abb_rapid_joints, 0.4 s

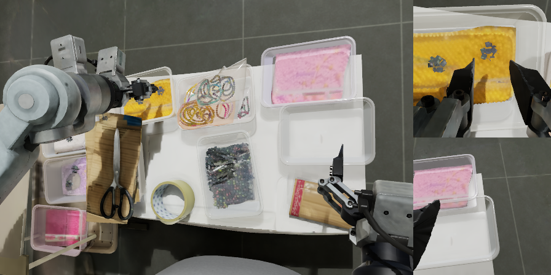R joints 24 15 -94 131 95 10 57, 455 -277 204, 78 -6 -62, -8 -100 0, 91. L joints 2 -59 40 -75 -128 40 -67, 586 158 68, 22 -1 -98, 9 -100 3, 29. Camera 448 -200 700, 4 33 -94, 1 -94 -33
T_ROB_R: MoveAbsJ [24.5,15.5,-93.6,131.0,94.7,10.0,57.2], vmax, fine, tool0;
T_ROB_R: g_MoveTo 91.5;
T_ROB_L: MoveAbsJ [2.0,-58.7,40.2,-74.7,-128.1,39.6,-66.7], vmax, fine, tool0;
T_ROB_L: g_MoveTo 28.5;

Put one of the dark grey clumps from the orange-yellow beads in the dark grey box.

T_ROB_R: MoveAbsJ [24.2,12.4,-94.4,130.1,92.8,10.1,54.1], vmax, fine, tool0;
T_ROB_R: g_MoveTo 92.2;
T_ROB_L: MoveAbsJ [0.7,-58.3,42.3,-74.5,-128.9,38.7,-65.9], vmax, fine, tool0;
T_ROB_L: g_MoveTo 27.6;
